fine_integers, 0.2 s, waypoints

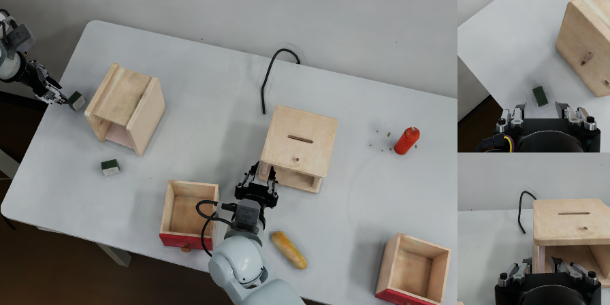R 540 -18 62, 88 -3 -47, -3 -100 -1, 31. L 604 496 73, 24 -22 -94, -67 -74 0, 50. Camera 109 -39 1094, 39 10 -91, 24 -97 0
54033,-1823,6174,26851,-523,16105,3147,60410,49589,7311,27809,-10789,4667,5040

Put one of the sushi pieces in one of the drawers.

52594,-1948,6612,26725,-438,16238,3150,60410,49587,7308,27819,-10787,4657,5022
